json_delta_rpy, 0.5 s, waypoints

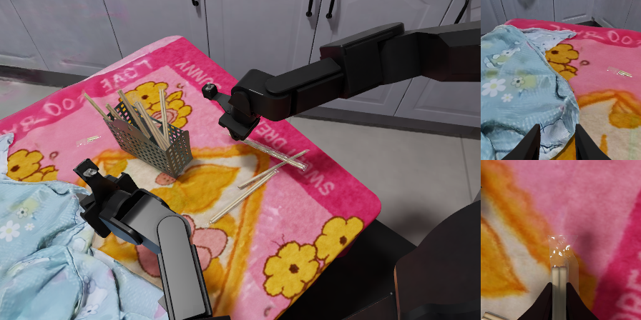R 478 -15 65, 21 3 -98, 14 -99 0, 9. L 552 321 149, 92 14 -35, 14 -99 -2, 25. Camera 114 388 739, 38 -43 -82, -75 -66 0

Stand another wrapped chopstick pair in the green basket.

{"right": {"position": {"x": 46.9, "y": 54.2, "z": 117.1}, "rotation": {"roll": 10.5, "pitch": -29.8, "yaw": 5.6}, "grip": 0.05}, "left": {"position": {"x": 0.0, "y": -0.2, "z": -0.1}, "grip": 0.26}}
